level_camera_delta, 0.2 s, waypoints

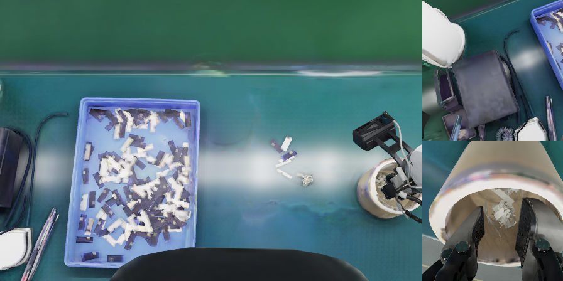R 348 903 150, 0 100 2, 87 -1 50, 29. L -448 691 175, 32 57 76, 93 -2 -38, 120. Camera 984, 0 97 26, 100 0 0

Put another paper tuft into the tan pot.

R500507497499500500515
